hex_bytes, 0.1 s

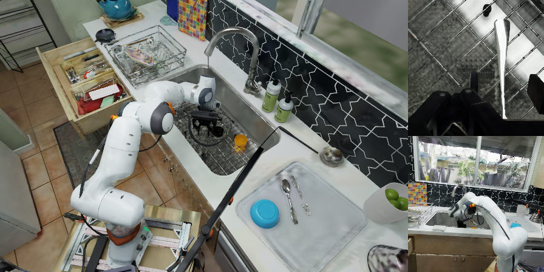R -3 1159 842, -7 91 -41, -98 1 17, 55. Camera 1238, 0 81 58, 100 0 0

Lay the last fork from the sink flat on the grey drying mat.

8077FC80080080080060F
